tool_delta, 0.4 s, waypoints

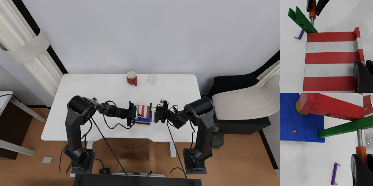R 117 931 451, -41 62 67, 7 -71 70, 12. L -13 934 392, 72 69 11, -10 26 -96, 5. Camera 1090, -1 85 52, 100 1 0

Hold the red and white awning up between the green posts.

R513500507500500500497 L500500500500500500495
